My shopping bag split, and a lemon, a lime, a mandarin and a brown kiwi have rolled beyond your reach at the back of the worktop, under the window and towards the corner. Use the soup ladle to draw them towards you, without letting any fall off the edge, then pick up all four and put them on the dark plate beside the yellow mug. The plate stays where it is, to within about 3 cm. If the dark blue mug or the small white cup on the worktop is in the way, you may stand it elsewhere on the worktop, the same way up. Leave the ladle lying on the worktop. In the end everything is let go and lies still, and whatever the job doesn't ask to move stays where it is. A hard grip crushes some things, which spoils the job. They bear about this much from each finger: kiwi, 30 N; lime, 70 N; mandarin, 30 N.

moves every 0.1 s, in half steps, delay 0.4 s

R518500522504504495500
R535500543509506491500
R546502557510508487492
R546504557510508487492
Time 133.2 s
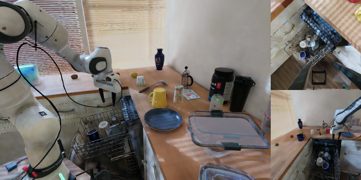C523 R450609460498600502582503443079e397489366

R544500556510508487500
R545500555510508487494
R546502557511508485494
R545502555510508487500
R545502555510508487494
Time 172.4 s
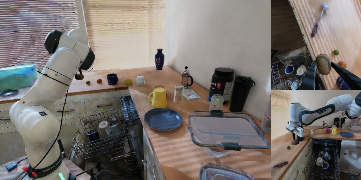C523 R376589548501597524523477594050e423517423

R488506503
R500500504
R503494504
hold
hold
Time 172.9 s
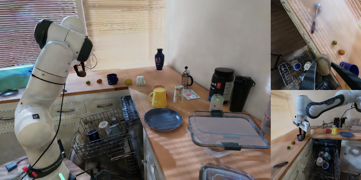C523 R386580537502597523538478590050e426507410

hold
hold
hold
R519502483500504500500
R541506464497508501500
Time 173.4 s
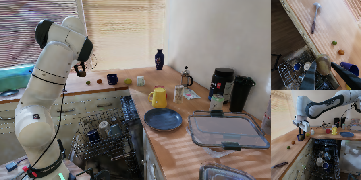C523 R386580538502597523538478590050e426507409

R554510452499508502500
R551510453498508504500
R547510452498508504500
R549506452499508502500
R548506454499508502500
R546510453499506502500
R548508454498506504500e491482454
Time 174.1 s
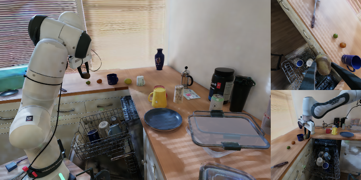C523 R397582529503598521545480587050e427502400

R550508455499508502500e497486454
R550508455497508501500
R546506455499508502500
R550506455499508502500
R550506455499508502500
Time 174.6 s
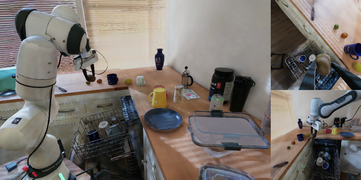C523 R409584518503598519551482584050e427497389

R548508454499508502500
R547506456499508502500
R550506455499508502500
R550506455499508502500
R547506456499508502500
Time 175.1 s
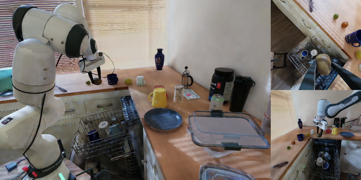C523 R424586505504599516558485580050e433497377

R548506454499508502500
R550506455499508502500
R549506457499508502500
R550506455499508502500
R548506454497508501500
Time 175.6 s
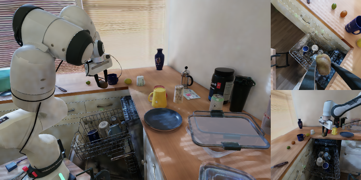C523 R438589493504599514565487575050e439500366

R547504456499508502500
R549506457499506502500
R550506455499506502500
R548506454499508502500
R549506457500508500500
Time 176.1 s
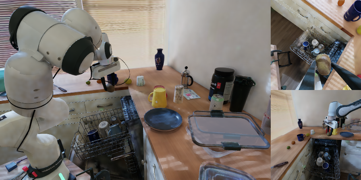C523 R451591482504599511570489570050e443503356

R550506455498508499500
R549506457497508501500
R548506459499506502500
R551508458499506502500e509518467
R552506456499508502500
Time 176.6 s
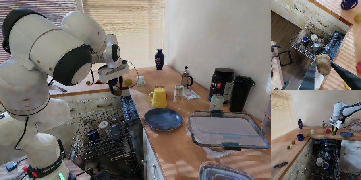C523 R466593469504600509576491564050e444506346

R549506457499508502500
R551506458499508502500
R549508457499508502500
R551508458499508502500
R553506459499506502500
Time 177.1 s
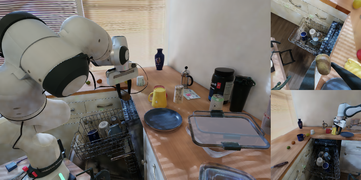C523 R479595457503600506581494558050e444509339

R550506460499506502500
R551506458499508502500
R552508456497508501500
R553506459497508501500
R552506460499508502500
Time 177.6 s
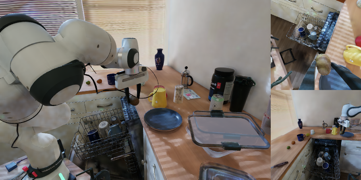C523 R493598445502600504585496552050e443510334

R551508458499508502500
R552508456497506501500
R553508459498506499500
R552508460500508500500
R553512459499508502500
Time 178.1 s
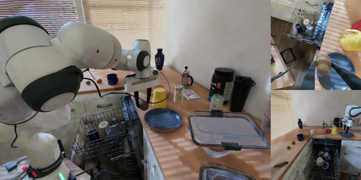C523 R506600434501600502589498545050e443512332

R547522461499506502500
R544534468497506501500
R528552482
R518564495
R505554503
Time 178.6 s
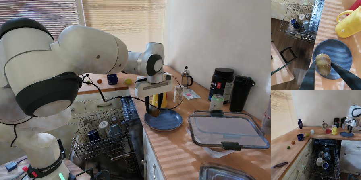C523 R520602421501600500592499538050e444513330

R503538504e508504506
R503514504502502501518e501498507
R500504504500502500518
R500500504500500500510
hold
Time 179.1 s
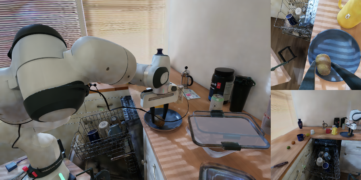C523 R525615417500600499593500536050e448516331

R499456502
R500412500
R469392510
R436410523
R450460521
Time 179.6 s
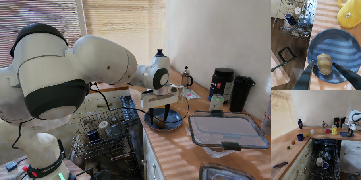C523 R525615418500600499593500536066e448515332

R486488502
R505506494
hold
R497500505
hold
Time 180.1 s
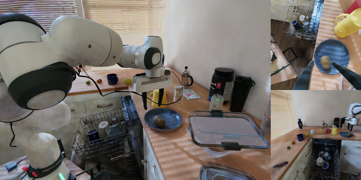C523 R517596421500600498593500536066e440510331

hold
hold
hold
R482502520502502501500
R465502541504502500500
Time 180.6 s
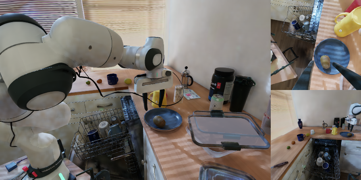C523 R518596421500600499593500536066e441510331

R452502555504502500500
R453502553504502500500
R454502551505502503500
R453502553
R455502552504502502500
R455502552504504500500
R456502550504504500500
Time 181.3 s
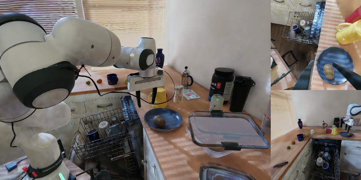C523 R508597432499600503594500534066e441510332

R455502549504502500500
R455502552504502502500
R455502552504502502500
R456502550504502502500
R455504552504504500500
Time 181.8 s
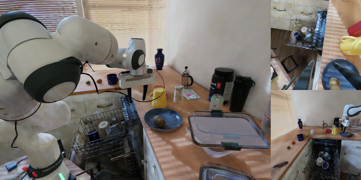C523 R497597444498600507595499532066e442509335

R455504552
R455504552504502500500
R455502554504502502500
R456504550504504502500
R458504551504504502500
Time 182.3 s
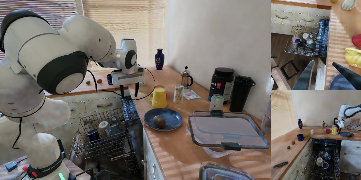C523 R484598460497599512595499530066e443507342

R456502555504502500500
R457504553504502500500
R457506553504502500500
R457506553504502502500
R457504553504504502500
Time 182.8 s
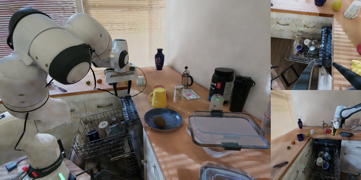C523 R473598472497599516596499528066e444505349

R459502554504504500500
R456502555
R456504555504502500500
R459502554504502502500
R460504552504502502500
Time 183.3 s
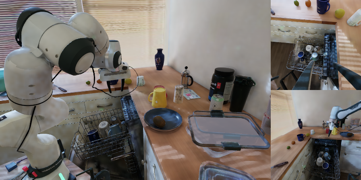C523 R460599486495598520597499526066e443503359

R459504554504504500500
R458502555504504500500
R457504553504502500500
R458502555504502500500
R459502554504504500500e477496549
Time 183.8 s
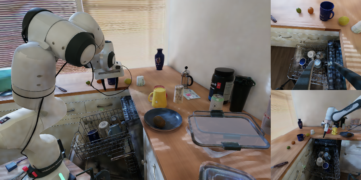C523 R447600501495597525597499524066e440501371

R456502555504504500500
R458502555504502500500
R459504554504502500500
R461502555504502500500
R460502556506502501500
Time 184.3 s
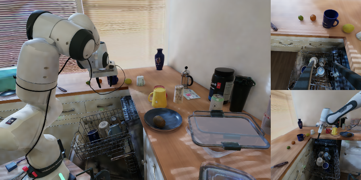C523 R436601514495596529598499521066e437500382

R458502555
R458502555504502500500
R457500557504504500500
R460502556504504500500
R460502556504502500500
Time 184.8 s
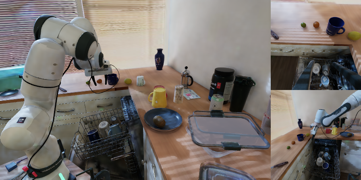C523 R423601529494594533598499519066e435503395

R459502558504502500500
R457500557504504500500e480520546
R458500555504504500500e477520544
R458498555507502499500
R460500556506502501500
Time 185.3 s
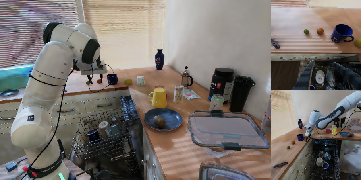C523 R411602543494593537599500517066e434509406

R459502558504502500500
R458498560504502500500
R457496557505504498500
R460500556505504498500
R459500558504504500500
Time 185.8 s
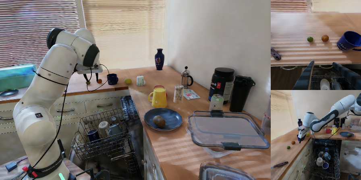C523 R399603556494591542599500515066e430515418

R459498558506502501500
R462502557
R467508551504504500500
R471508546
R478504538
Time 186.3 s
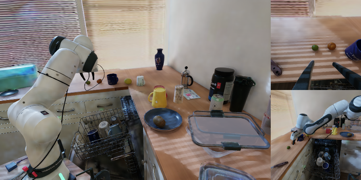C523 R386604570494589545599500512066e424524429

R492496523
R499502517503500499500
R500510513
R497514516
R495510515
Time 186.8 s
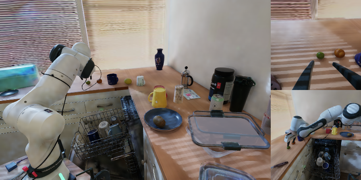C523 R378607581494588548599501511066e417534437

R497502512
R499504511
R498506513
R498506513
R500500509
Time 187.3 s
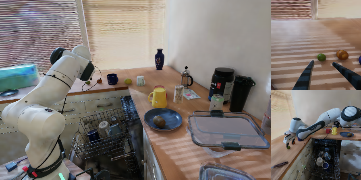C523 R377610584494587548599501511066e415538439

R503494504
R504492502
R502494501
R502494501
R502494501
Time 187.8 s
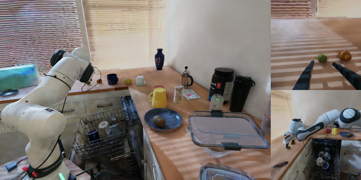C523 R376612586494587548599501511066e414541441

R502496501
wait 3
R498518514
R495538529
R494550535502502501495
R496546531503502499495
R501516516503500499490
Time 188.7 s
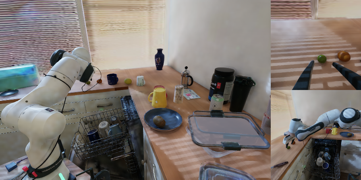C523 R377612586494587548599500511066e413541441

R501500507500500500490
R502496501500500500490
R498500499499500502490
R496502498499500502490
R498500499499500502490
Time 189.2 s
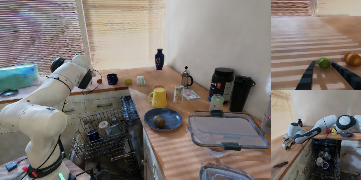C523 R376621592495587549599500510056e409551445

R500500500500500500490
R500500500500500500490
R506472492500500500495
R513442486499502502495
R536426457496508503495
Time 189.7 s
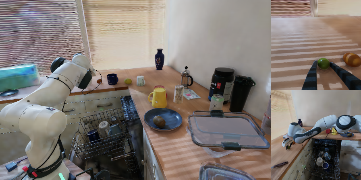C523 R376621592495587549599500510042e409550445

R554434433493512501505
R562446421493512501500
R560444424494512504500
R557444427494512504500
R557444425494512504500
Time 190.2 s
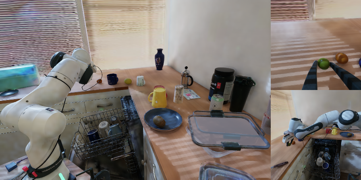C523 R381609587496588548600501506042e413541441

R557444425494512504500
R559444426494512504500e503428428
R559444426495512502500e492432428
R557442427495512502500
R532468455497506501500
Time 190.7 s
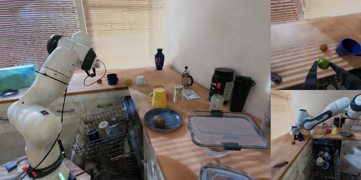C523 R397594569499590544600504494042e423519425

R510494485
R494510504
R500504504
R504496502
hold
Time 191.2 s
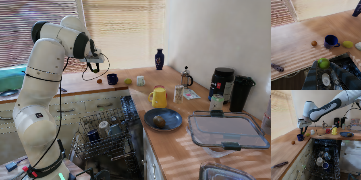C523 R409581554501592540599505486042e423506409

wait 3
R520504481498504499500
R539508461496508500500
R550508446496510500500
R544506450497508501500
R542508449499508502500
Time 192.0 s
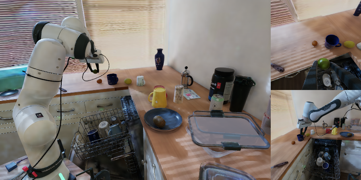C523 R409582554501592540599505485042e423506409

R546508449499508502500
R546508449498508499500
R541508451498508499500
R541508451497508501500
R545508451497508501500
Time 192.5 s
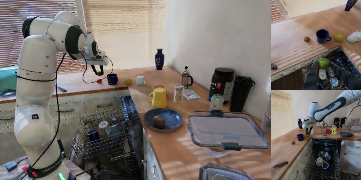C523 R422584541505593537597504476042e421500400

R545506453497508501500
R542508453498508499500
R543508452498508499500
R545508453499508502500
R545508451499508502500
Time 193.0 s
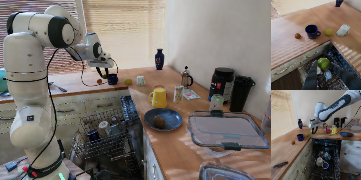C523 R435587528509594533595502468042e414495392

R547508452498508499500
R545508453498508499500
R545508453497510501500
R547508452497508501500
R545510453498508499500
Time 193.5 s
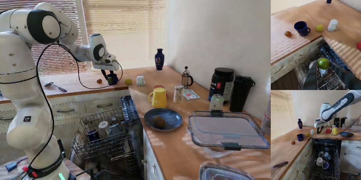C523 R448589515512595530591501459042e406492386

R545508453498508499500
R545508453498508499500
R545508453497508501500
R545508451497508501500
R545508453498508499500
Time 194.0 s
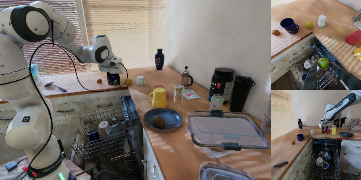C523 R460591502515595526587499451042e401491383

R545508453498508499500
R546508453498508499500
R547508452497508501500
R547508452497508501500
R545510453496508500500
